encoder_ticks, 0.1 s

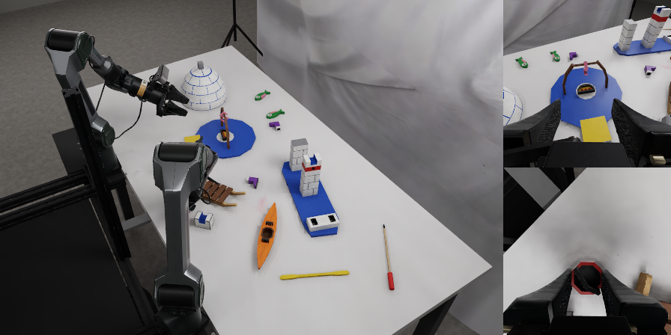R joints 38 117 -64 29 43 -101, 149 35 19, -22 24 -95, 71 71 1, 35. L joints 45 85 -23 95 -56 -39, 287 326 144, 76 -42 -49, -48 -88 0, 63. Camera -127 -825 1009, 36 63 -69, 86 -50 0
2481,3375,1319,2375,2535,899,35,2565,3020,1788,3124,1416,1604,63

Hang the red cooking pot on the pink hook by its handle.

2478,3377,1321,2381,2536,890,50,2528,3022,1791,3119,1424,1606,64
